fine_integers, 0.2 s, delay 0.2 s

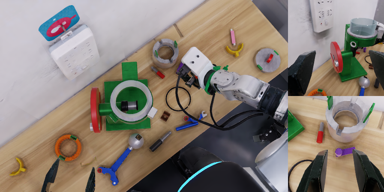R 291 -197 69, 69 18 -70, 25 -97 0, 30. L 225 167 244, 62 -78 -6, -78 -62 1, 70. Camera 127 59 1050, 17 -12 -98, -60 -80 0
29118,-19714,6932,-27852,-3457,-11702,2986,22529,16725,24410,17386,-8354,16384,7020

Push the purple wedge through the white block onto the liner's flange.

28775,-19897,6250,-27888,-3230,-11707,2994,22533,16744,24410,17373,-8364,16373,7022
